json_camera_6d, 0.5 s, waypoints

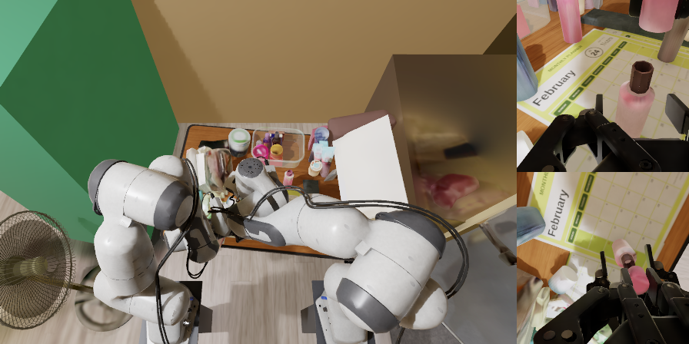R -23 145 1123, 0 46 89, 26 86 -44, 21. L -25 191 1212, 82 -14 55, 41 81 -42, 65. Camera 1207, 1 -47 -88
{"right": {"position": [-0.023, 0.145, 1.123], "rotation": [0.965, -0.231, 0.123, 0.262, 0.858, -0.441], "gripper": 0.021}, "left": {"position": [-0.025, 0.191, 1.212], "rotation": [0.387, -0.575, -0.721, 0.414, 0.807, -0.421], "gripper": 0.065}}

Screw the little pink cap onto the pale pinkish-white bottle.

{"right": {"position": [-0.025, 0.145, 1.124], "rotation": [0.965, -0.228, 0.128, 0.262, 0.856, -0.446], "gripper": 0.001}, "left": {"position": [-0.025, 0.191, 1.212], "rotation": [0.388, -0.573, -0.722, 0.413, 0.808, -0.420], "gripper": 0.011}}
